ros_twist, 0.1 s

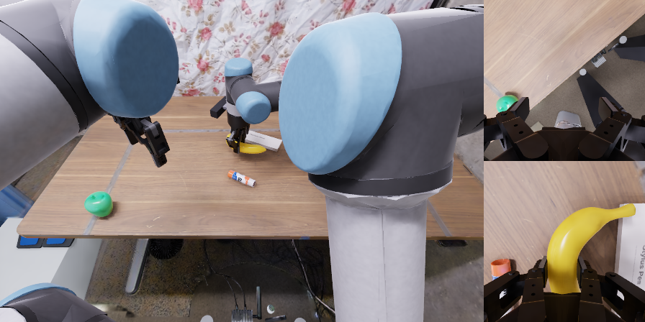R 607 67 61, 0 0 -100, 88 -48 0, 32. L 335 247 310, 1 1 -100, -67 -74 -1, 85. Camera 15 62 627, 68 0 -74, -1 -100 0

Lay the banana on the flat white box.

right_twist: {linear: {x: 0.167, y: -0.130, z: 0.002}, angular: {x: 0.00, y: -0.01, z: 0.37}}
right_gripper: {position: 0.000}
left_twist: {linear: {x: 0.000, y: 0.000, z: 0.000}, angular: {x: 0.00, y: 0.00, z: 0.00}}
left_gripper: {position: 0.085}
